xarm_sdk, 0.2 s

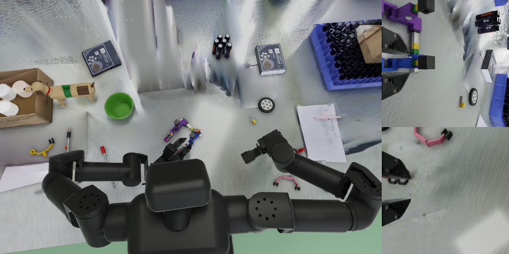R 255 -423 101, 0 -33 -94, 92 38 -14, 33. L 317 -27 79, 62 -60 -50, -70 -72 -1, 31. Camera 43 -41 1224, 30 -1 -96, -4 -100 -1
right.set_servo_cartesian([255.3, -423.4, 100.6, -171.7, 17.7, 114.9])
right.set_gripper_position(262)
left.set_servo_cartesian([317.3, -27.0, 79.0, -179.4, -59.7, -44.8])
left.set_gripper_position(243)

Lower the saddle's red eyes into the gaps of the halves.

right.set_servo_cartesian([230.7, -469.0, 94.1, -175.2, 27.1, 111.5])
right.set_gripper_position(266)
left.set_servo_cartesian([317.4, -26.9, 78.9, -179.4, -59.7, -44.9])
left.set_gripper_position(241)
